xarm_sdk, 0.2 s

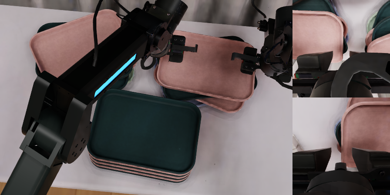R 481 -287 84, 33 2 -94, 17 98 8, 39. L 528 -56 87, 42 -17 -89, 18 98 -10, 39. Camera 0 1 898, 44 -2 -90, 1 -100 3
right.set_servo_cartesian([480.8, -287.0, 84.4, 175.0, 18.9, 168.4])
right.set_gripper_position(393)
left.set_servo_cartesian([527.7, -56.1, 87.1, -173.8, 26.1, 172.3])
left.set_gripper_position(391)

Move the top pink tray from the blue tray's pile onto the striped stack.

right.set_servo_cartesian([483.9, -284.1, 85.1, 174.0, 19.2, 168.0])
right.set_gripper_position(401)
left.set_servo_cartesian([526.3, -57.2, 83.9, -173.7, 25.8, 172.4])
left.set_gripper_position(400)
